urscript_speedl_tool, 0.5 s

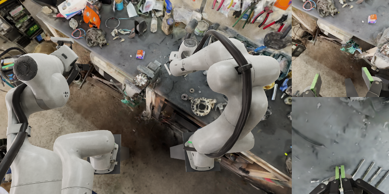R 230 1068 555, 0 100 -1, -50 0 87, 5. L -333 688 389, -1 87 50, 100 0 1, 87. Camera 1088, -1 94 33, 100 1 0

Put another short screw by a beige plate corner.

speedl(in_tool([0.000, 0.001, 0.010, 0.00, 0.01, 0.00]), a=5) # right
rq_move(198) # right
speedl(in_tool([0.000, 0.000, 0.000, 0.00, 0.00, 0.00]), a=5) # left
rq_move(0) # left
